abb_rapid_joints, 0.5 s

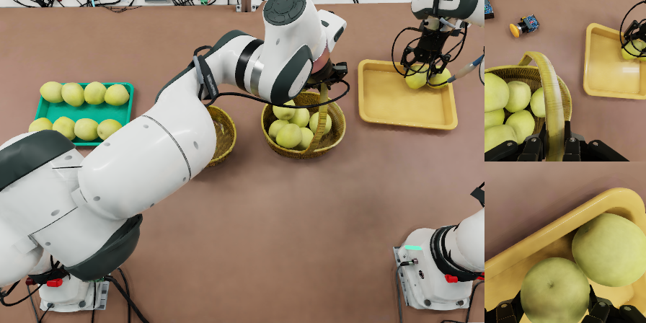R joints 1 47 -10 -81 4 102 27, 593 -599 42, -43 -2 -90, -52 -81 27, 70. L joints 82 -45 -128 -80 -50 132 -37, 405 -192 272, 19 -42 -89, -4 -91 42, 21. Camera -53 20 938, 35 1 -94, -1 -100 -1
T_ROB_R: MoveAbsJ [1.2,47.1,-9.7,-81.3,3.8,102.1,27.3], vmax, fine, tool0;
T_ROB_R: g_MoveTo 70.0;
T_ROB_L: MoveAbsJ [82.4,-45.5,-127.8,-79.7,-49.5,132.5,-36.5], vmax, fine, tool0;
T_ROB_L: g_MoveTo 20.7;

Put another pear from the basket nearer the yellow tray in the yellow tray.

T_ROB_R: MoveAbsJ [0.9,47.5,-9.4,-81.3,4.3,102.4,27.3], vmax, fine, tool0;
T_ROB_R: g_MoveTo 88.8;
T_ROB_L: g_MoveTo 0.0;
